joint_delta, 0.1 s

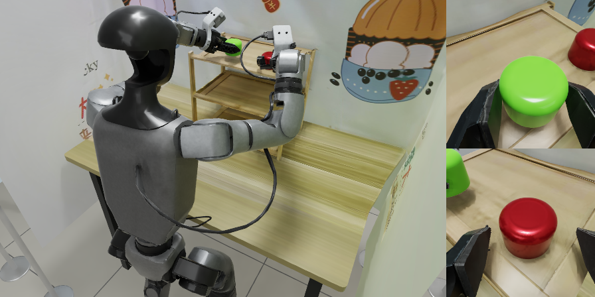R joints -74 -43 2 11 40 69 23, 443 -111 321, 77 53 -35, 56 -83 0, 75. L joints -91 24 -6 20 -19 76 -26, 449 21 336, 72 -59 -37, -63 -78 1, 53. Camera -425 -390 709, 70 36 -62, 45 -89 0

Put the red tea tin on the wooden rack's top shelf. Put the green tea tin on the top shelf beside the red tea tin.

R623502365325564544430501 L500500500500500500500489
